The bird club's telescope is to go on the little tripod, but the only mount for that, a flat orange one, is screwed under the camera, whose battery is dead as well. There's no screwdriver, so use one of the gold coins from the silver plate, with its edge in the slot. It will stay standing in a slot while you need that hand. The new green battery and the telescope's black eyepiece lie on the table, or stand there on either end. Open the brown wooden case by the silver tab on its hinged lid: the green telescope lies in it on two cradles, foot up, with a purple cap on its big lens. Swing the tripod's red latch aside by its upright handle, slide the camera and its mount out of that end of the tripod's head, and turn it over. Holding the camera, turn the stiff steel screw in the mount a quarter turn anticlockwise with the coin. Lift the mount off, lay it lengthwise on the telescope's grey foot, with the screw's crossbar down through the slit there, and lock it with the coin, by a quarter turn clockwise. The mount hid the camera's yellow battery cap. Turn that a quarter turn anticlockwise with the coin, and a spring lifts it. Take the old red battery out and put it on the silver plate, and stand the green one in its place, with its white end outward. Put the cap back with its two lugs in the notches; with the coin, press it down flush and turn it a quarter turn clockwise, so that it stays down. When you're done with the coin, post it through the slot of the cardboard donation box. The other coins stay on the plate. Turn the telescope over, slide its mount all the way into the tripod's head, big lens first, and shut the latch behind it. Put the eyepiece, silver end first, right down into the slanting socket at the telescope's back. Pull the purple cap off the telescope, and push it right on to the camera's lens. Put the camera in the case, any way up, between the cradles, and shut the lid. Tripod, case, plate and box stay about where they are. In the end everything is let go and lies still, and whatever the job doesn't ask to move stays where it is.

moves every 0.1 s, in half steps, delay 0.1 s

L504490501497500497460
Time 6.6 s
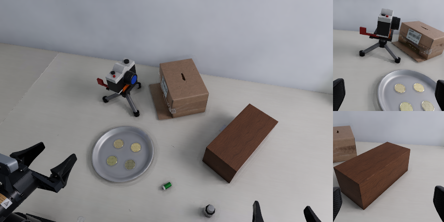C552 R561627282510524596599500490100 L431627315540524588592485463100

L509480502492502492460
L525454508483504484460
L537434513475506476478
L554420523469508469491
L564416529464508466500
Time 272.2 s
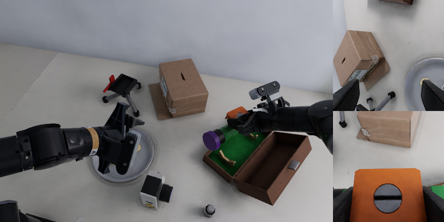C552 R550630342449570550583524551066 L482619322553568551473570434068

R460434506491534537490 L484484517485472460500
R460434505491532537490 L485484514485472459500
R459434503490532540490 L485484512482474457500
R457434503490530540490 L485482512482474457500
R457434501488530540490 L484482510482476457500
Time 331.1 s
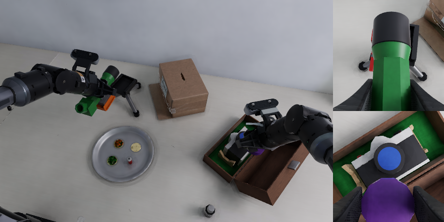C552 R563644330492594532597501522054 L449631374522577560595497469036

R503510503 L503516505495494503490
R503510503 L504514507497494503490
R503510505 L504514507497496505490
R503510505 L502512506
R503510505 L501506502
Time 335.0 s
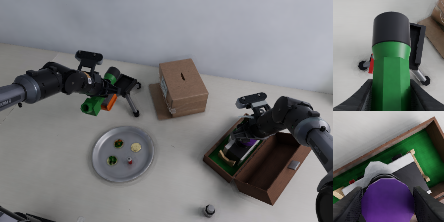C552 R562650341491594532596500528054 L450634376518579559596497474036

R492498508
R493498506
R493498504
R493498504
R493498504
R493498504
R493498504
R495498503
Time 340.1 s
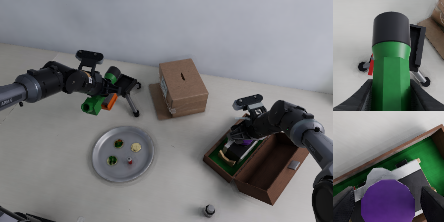C552 R561654343488593535595501530071 L450634378518579559596497474036

R505488495 L513502524500502500490
R510476491500502500500 L514502523
R509460487 L514502521
R510450485 L513500519
R512450484 L512500515
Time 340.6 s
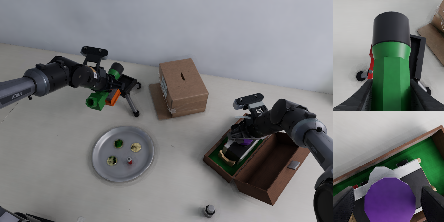C552 R560651342488593535595501530071 L452634382518579559596498473036

R513466488 L508500508
R513472488 L508500506
R511474489 L507500504
R511472489 L508500506
R512476491 L509500504
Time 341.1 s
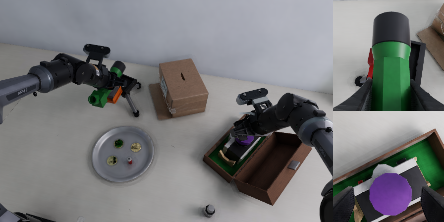C552 R560645341487593535595501530071 L453635385518579559596498473036

R512482493 L506498500
R512488493 L506498498
R512490493 L506500498
R512492493 L504504499
R511492495 L506508498
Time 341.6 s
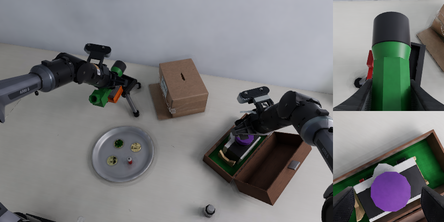C552 R560643341487593535595501531071 L454635385518579559596498473036

R511492495 L504512499
R511492493 L506512498
R511492493 L506512498
R511492495 L504508499
R511492495 L503508497
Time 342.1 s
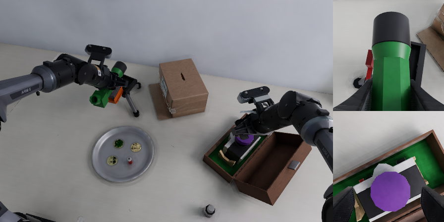C552 R560643341487593535595501530071 L454636386518579558596498473036

R511492493 L503508497
R511494493 L503508497
R511494493 L503508497
R511494493 L503508497
R511494493 L503508497
R511494493 L503508497
R509496494 L501508496
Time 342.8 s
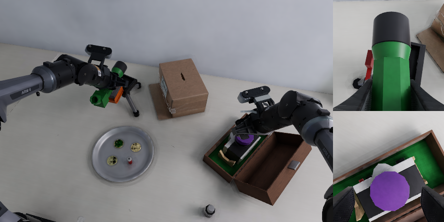C552 R561642341488593536595501530072 L454636386519578559596498473036

R507498496 L503508495
R503500497 L503508495
L501508496
L503508495
L501508496
L503508495
L503508495
L501508496
L501508496
L501508496
L503508495
L501508496
L501508496
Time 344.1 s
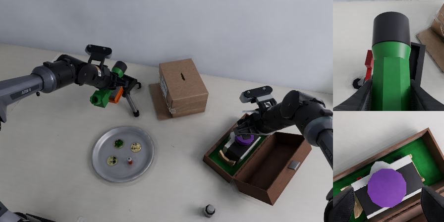C552 R562642340488593536596501529072 L454636386519578559596498473036

L501508496
L501508496
L501508496
L501508496
L501506496
L501506496
L501506496
L501506496
L501506496
L503506495
L507506494498502501490
L511504493498506501490
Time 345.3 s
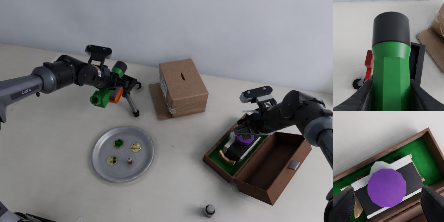C552 R562642340488593536596501529072 L454636386519578560596498473036

L514504492500508500490
L515504494500512500490
L512504499498516499490
L509504502498520501490
L506504507498522501490
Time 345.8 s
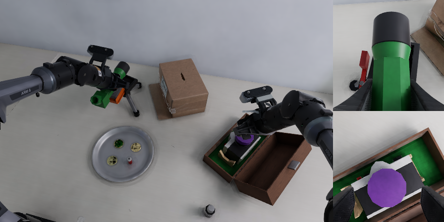C552 R562642340488593536596501529072 L456636385523578559594498466036

L505504511498520501490
L505502517498520501490
L502502514496514499490
L499502511496512499490
L498504507496506499490
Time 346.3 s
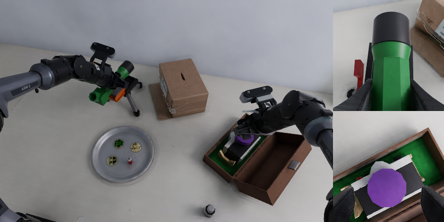C552 R562642340488593536596501529072 L458636388531577555589498454036

L497504505
L497502503
L496502501
L496504501
L496504501
L496504501
L496502501
L496502501
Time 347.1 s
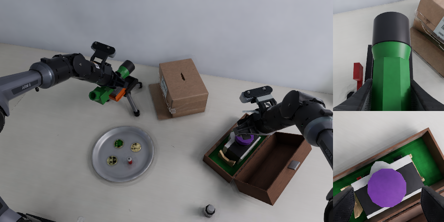C552 R562642340488593536596501529072 L458636388532577555588498452036

L496502499
L496502499
L496504499
L496504499
L496504499
L496504499
L496504499
L496504499
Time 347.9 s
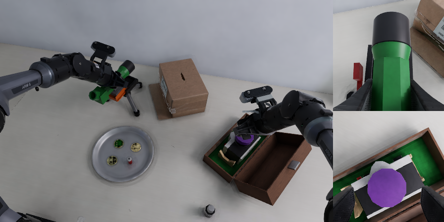C552 R562642340488593535596501529072 L458636388532577555588497453036

L496504499
L496502499
hold
L498502499
L498502499
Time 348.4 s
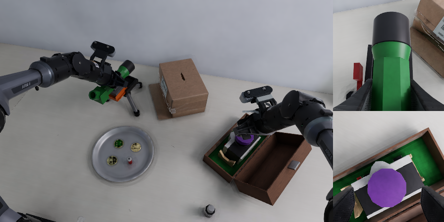C552 R562642340488593535596501529072 L458636388532578554588496453036

L498502499
L498502499
L498502499
L502502501
L507502504501502502490
L512502513
L516502521
L520502528
L521502532
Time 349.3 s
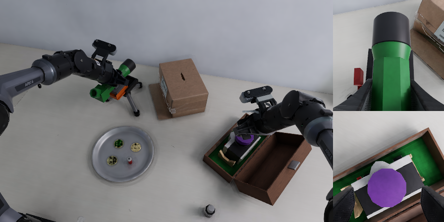C552 R562642340488593535596501529072 L459636391532578554588497452036

L523502531
L522502529
L518502522
L515502519502502499490
L515504517
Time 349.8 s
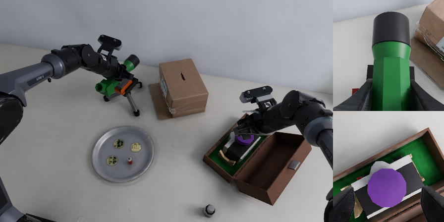C552 R562642340488593535596501529072 L462636397532578554588497452036

L515504517
L514504515
L514504513
L511504511
L510504508
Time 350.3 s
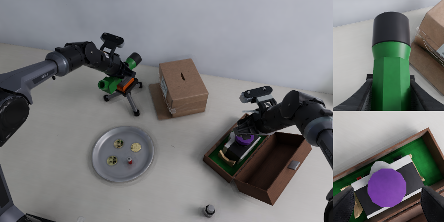C552 R562642340488593535596501529072 L463636399533578554587497452036

L507504504
L507504502
L507504502
L506504500
L506504500
L506504500
L506504500
L506504500
L506504500
L504504501
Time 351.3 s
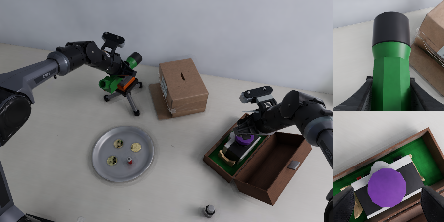C552 R562642340488593535596501529072 L464636400533578554587497452036

L504502501
L504502501
L504504501
L504504501
L504502501
L504502501
L504504501
L504504501
L504502501
L504502501
L504502501
L504504501
L504504501
L504502501
R500492492502504501494 L504502501502500499530
R500484485505508503494 L504502501502500499530
R502466468512520507488 L504502501500500500525
R504450460519528509488 L502496499502500499506
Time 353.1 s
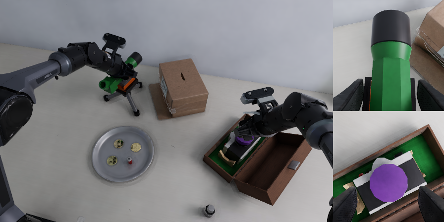C552 R562641338489593536596501527064 L464637400532578553588497452061

R504440453526534512488 L495482495
R504436453528538513488 L487472491
R505444457531538515488 L479452477
R508452461531540515488 L474432464
R512464468533538514488 L462420460505498503500
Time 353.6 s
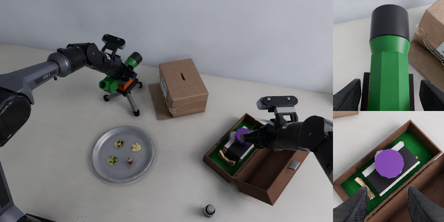C552 R562630327493585552600505505040 L463636398532578553588496452064

R513470472533538516488 L453420463505496505500
R517478479533534514490 L433432483511490510500
R516482483531534515495 L418446503516486512500
R514486490526526512500 L426462511515486510500
R515488494524524512500 L423464523518484512500
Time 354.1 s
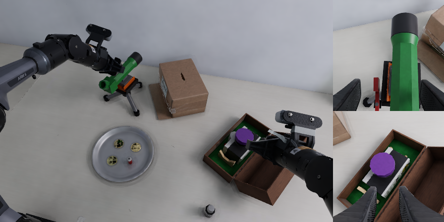C552 R565626320501573568597516482024 L454625394526577558590503456064

R515490494523522510500 L421460529522484513500
R517490493523524510500 L416456533526482514500
R519492493524524512500 L412452536531482515500
R521494492524524512500 L412448536533484516500
R519496493523522510500 L416448535531486515500
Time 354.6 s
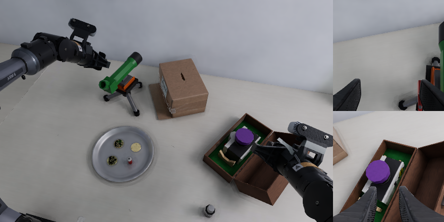C552 R567625318507564577592526470024 L439621400512571570593517468064

R523498492526526514500 L419446536535490513460
R525502491529528515500 L419444538539494512460
R521500494524524514500 L435450530534496512460
R525504493525526516500 L450458528537506509469
R527508491527528517500 L460466529539514506482
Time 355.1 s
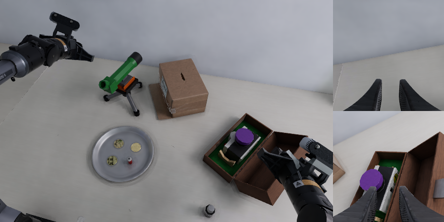C552 R571628315516553583583539459024 L424616408501556583593531478010

R532516487530532521500 L477478523538520502500
R523508494522522513500 L491490513525522500500
R523512494522522513500 L508510506518530497500
R524522487523524515500 L526532497511538493500
R528534480527528522500 L536548488508546490500
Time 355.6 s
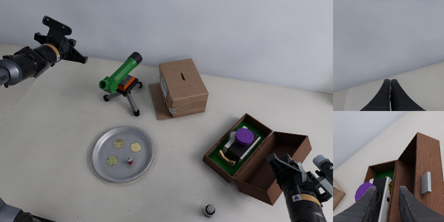C552 R577631312527543586569554452024 L421616412514539591589536471000

R527534476527528524500 L544558478500546485500
R526528474527528522500 L546560469496544485500
R517514485520518511500 L533538475497530488500
R512506491515512508500 L529538469495530489500
R508504492512510505500 L529544463493532488500
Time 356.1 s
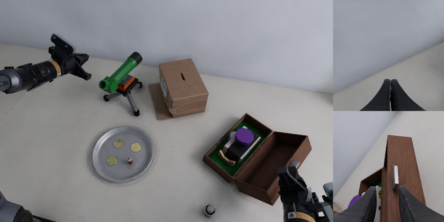C552 R582637307538535586550570449024 L429629408542538582580527447000

R505504495507506504500 L522536467493526489500
R503502497 L523542461489526489500
L524542456488528487500
L517530464491522488500
L515528463491520488500
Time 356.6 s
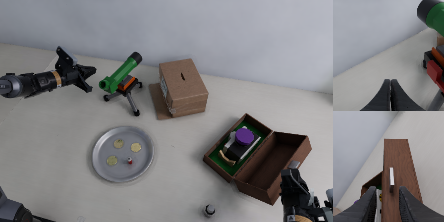C552 R583638306540533586546574451024 L435639401560539569570516430000

L513524463491518488500
L512520466491518490500
L510518466491516490500
L507514471494512491500
L504510476494510493500
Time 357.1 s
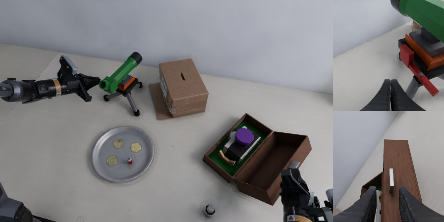C552 R583638306540532586547573451024 L438645395571539558561506421000

L503506479497508495500
L501504481497508495500
L500502485499506496500
L500502485497504497500
L500502485497504495500
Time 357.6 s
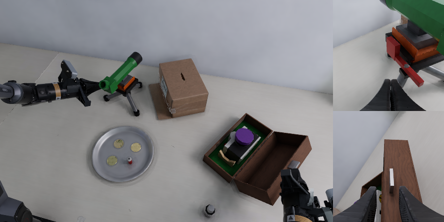C552 R583638306540532586547573451024 L439647392576539552557501418000

L498502486497504495500
L497500490
L496496493
L497494495
L495494497
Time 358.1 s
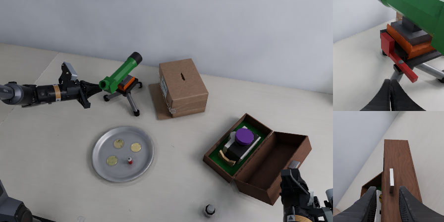C552 R583638306540532586547573451024 L440649390578538550555498416000

L495492497
L495492497
L495492497
L495492497
L495492497
L495492497
L497492497
L498492499
L500492500
L501492502
L501492502
L500492500
L500492500
L499492502
L499492502
L499492502
L501490502
L501492502
L499492502
L501492502
L499492502
R505504503 L508488498
R508508506502502501500 L515486496504502501500
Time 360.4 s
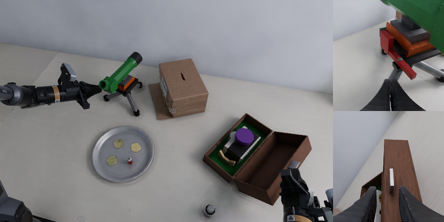C552 R583638306540532586547573451024 L439649390578538550555496417000

R512512515505502505500 L526484489504504501500
R516514523508502508500 L534484487506504500500
R518512528510500508500 L542486487506510498500
R517506533510500506500 L545488490508514498500
R517500533509500504500 L548488500509518495500
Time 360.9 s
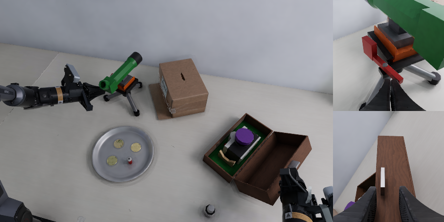C552 R585642309538533586546574451024 L444648387580538547552496415000

R517498533507502502500 L549488505509524494500
R515496527507502502500 L540492510509522495500
R514496521504504501500 L530496511505516497500
R512494513 L520498507504508499500
R510494508 L514498505
